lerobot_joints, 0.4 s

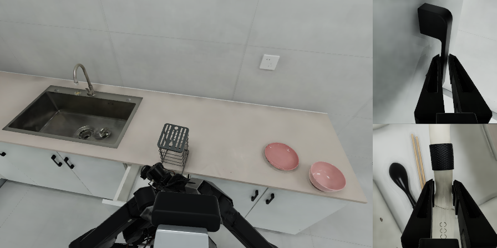R joints 61 154 -111 11 -8 -8, 331 159 -21, 44 44 -79, 85 -50 19, 18. L joints -62 146 -7 -58 31 36, 169 205 -131, 48 14 -87, -88 9 -47, 8. Camera -94 -4 876, 68 3 -74, 7 -100 2
{"right_j1.pos": 60.6, "right_j2.pos": 153.7, "right_j3.pos": -110.7, "right_j4.pos": 10.5, "right_j5.pos": -7.8, "right_j6.pos": -7.9, "right_grip.pos": 19, "left_j1.pos": -62.0, "left_j2.pos": 146.2, "left_j3.pos": -7.2, "left_j4.pos": -58.1, "left_j5.pos": 31.1, "left_j6.pos": 36.1, "left_grip.pos": 9}

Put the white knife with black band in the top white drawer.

{"right_j1.pos": 60.7, "right_j2.pos": 168.8, "right_j3.pos": -114.0, "right_j4.pos": -1.0, "right_j5.pos": -11.9, "right_j6.pos": -11.4, "right_grip.pos": 0, "left_j1.pos": -62.0, "left_j2.pos": 146.2, "left_j3.pos": -7.2, "left_j4.pos": -58.1, "left_j5.pos": 31.1, "left_j6.pos": 36.1, "left_grip.pos": 0}
